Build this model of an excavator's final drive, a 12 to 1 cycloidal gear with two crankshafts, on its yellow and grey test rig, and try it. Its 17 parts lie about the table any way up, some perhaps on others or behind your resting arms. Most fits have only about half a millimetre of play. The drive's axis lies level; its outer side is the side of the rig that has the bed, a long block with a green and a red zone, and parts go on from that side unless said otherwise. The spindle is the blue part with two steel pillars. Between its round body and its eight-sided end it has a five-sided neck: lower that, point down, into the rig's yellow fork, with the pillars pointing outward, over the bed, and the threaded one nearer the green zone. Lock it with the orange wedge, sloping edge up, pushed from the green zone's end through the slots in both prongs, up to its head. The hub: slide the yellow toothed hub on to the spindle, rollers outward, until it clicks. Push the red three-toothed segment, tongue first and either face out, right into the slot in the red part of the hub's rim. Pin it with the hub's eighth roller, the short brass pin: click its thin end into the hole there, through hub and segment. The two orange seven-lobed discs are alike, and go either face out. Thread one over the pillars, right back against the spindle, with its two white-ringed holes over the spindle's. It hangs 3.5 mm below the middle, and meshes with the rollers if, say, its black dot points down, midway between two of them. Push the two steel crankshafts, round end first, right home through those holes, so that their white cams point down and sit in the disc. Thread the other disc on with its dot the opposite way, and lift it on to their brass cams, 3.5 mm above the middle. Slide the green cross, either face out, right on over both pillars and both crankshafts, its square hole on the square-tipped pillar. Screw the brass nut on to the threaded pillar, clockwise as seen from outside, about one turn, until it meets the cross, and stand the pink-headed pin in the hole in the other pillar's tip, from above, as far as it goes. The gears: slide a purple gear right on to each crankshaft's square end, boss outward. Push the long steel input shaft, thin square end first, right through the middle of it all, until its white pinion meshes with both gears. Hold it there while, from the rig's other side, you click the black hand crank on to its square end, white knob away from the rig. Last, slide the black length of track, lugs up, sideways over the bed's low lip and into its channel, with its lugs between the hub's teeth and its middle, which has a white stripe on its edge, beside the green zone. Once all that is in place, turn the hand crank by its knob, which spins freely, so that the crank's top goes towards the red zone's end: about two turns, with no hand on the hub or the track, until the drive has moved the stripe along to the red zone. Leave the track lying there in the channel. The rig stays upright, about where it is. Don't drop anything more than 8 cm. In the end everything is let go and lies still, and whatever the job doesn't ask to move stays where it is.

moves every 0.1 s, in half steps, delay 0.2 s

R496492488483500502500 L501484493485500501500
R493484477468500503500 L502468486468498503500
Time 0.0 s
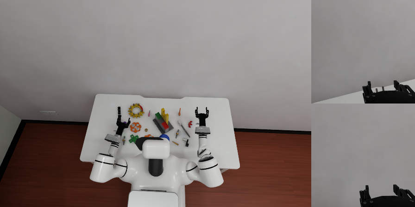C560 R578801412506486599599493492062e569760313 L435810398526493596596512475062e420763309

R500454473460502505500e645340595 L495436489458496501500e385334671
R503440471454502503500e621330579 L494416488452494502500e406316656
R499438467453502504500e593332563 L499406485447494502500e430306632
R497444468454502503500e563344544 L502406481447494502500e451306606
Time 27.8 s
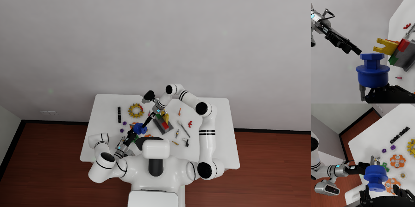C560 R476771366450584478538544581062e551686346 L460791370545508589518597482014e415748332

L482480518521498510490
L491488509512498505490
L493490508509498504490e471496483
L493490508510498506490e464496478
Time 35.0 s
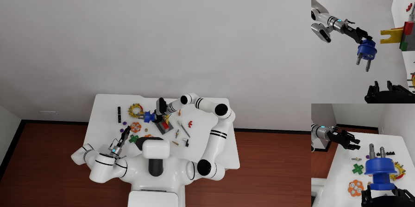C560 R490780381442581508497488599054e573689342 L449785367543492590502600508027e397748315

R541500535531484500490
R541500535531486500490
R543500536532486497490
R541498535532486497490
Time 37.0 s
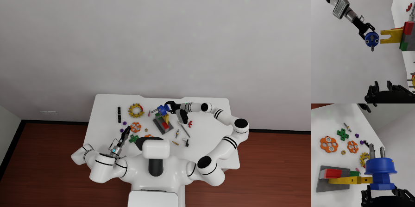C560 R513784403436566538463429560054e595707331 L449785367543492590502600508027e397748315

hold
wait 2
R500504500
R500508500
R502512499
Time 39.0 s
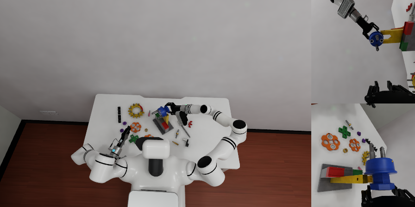C560 R513789403436566539463429560054e595712331 L449785367543492590502600508027e397748315

R499510498
R499506498
hold
hold
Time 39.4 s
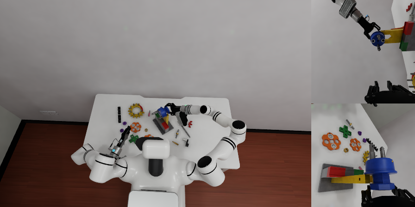C560 R513791403436566538463429560054e595713331 L449785367543492590502600508027e397748315

hold
R500506500
R499512498
R499514498
R501514497
R501516497
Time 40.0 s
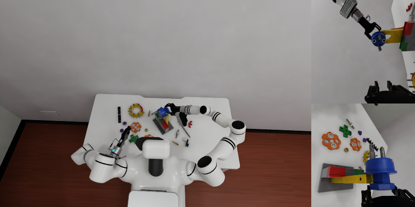C560 R513792403436566539463429560054e594715331 L449785367543492590502600508027e397748315

R501518497
R499516498
R500500500
R500500500
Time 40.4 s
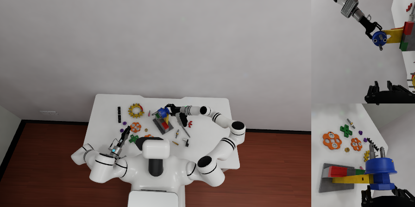C560 R513793403436566539463429560054e594716331 L449785367543492590502600508027e397748315

hold
hold
hold
hold
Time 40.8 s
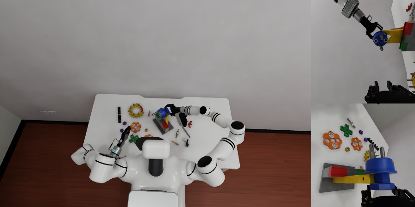C560 R513794403436566538463429560054e594716331 L449785367543492590502600508027e397748315

R500496500
R498492501
R498494501
hold
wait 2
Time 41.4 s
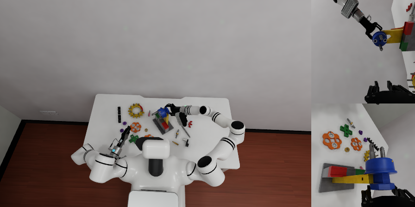C560 R513793403436566538462429560054e594716331 L449785367543492590502600508027e397748315

R499502498498500501490
R499504498
R499508498
R497510499
R497506499
hold
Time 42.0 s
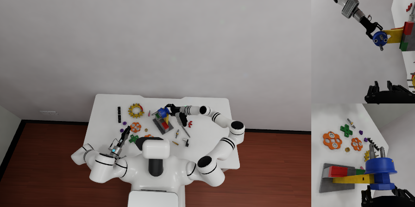C560 R513795403436567538463430560054e594716331 L449785367543492590502600508027e397748315

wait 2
R499504498
R499508498
R497510499
R497510499
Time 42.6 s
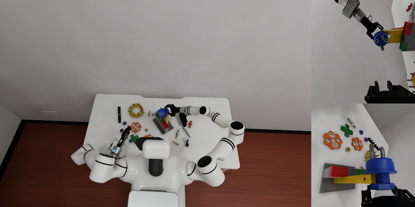C560 R513795403436567538463430560054e594717331 L449785367543492590502600508027e397748315

R499506498
hold
hold
hold
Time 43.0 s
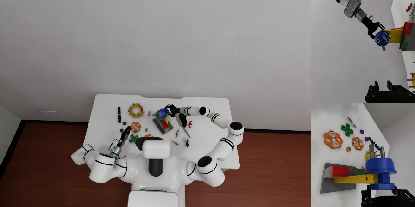C560 R513797403436567538463430560054e593719331 L449785367543492590502600508027e397748315

R497510499
R497520499
R497522499
R499520498
R499514498
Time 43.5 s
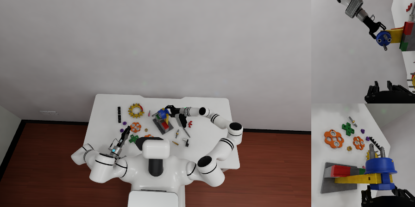C560 R513799403436567538463430560054e593720331 L449785367543492590502600508027e397748315

R499514498
R499514498
R499514498
R499512498
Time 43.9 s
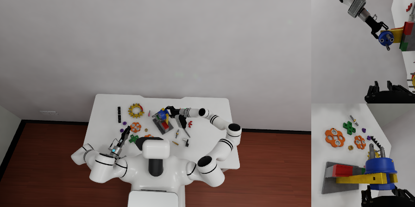C560 R513803403436566538463429560054e592723331 L449785367543492590502600508027e397748315

R499510498
R499506498
hold
hold
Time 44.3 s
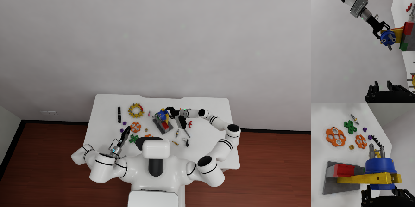C560 R513804403436566538463429560054e592725331 L449785367543492590502600508027e397748315

hold
R499502498498500501514
R499502498498500501508
R499502498498500501507
hold
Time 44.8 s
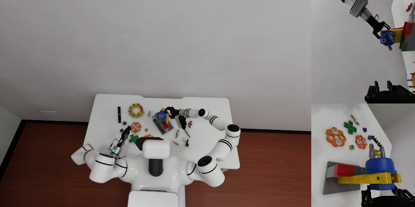C560 R512804403435566538463430561059e592725331 L449785367543492590502600508027e397748315

hold
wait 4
R504496498
R507494496
R509492495
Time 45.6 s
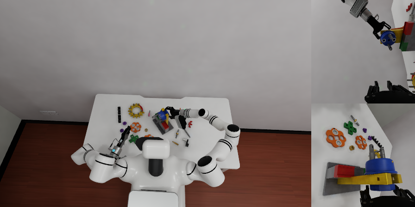C560 R513804403435566537463430561061e592725331 L449785367543492590502600508027e397748315

R509492495
R511488495
R515484490
R517482489
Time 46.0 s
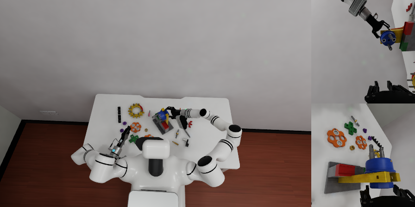C560 R515802402435566537463430561061e594723330 L449785367543492590502600508027e397748315

R520482490
R527474486
R536466482
R526478489
